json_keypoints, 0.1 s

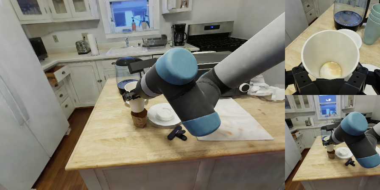R 694 198 148, 77 -16 -61, -21 -98 0, 74. Camera 319 460 405, 69 -53 -49, -64 -76 -7
{"arm": {"points": [601.1, 217.2, 221.2, 703.9, 243.6, 148.1, 684.2, 151.7, 147.7]}}

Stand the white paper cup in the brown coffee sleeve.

{"arm": {"points": [599.1, 216.4, 217.0, 701.1, 243.3, 143.1, 682.0, 151.3, 142.9]}}
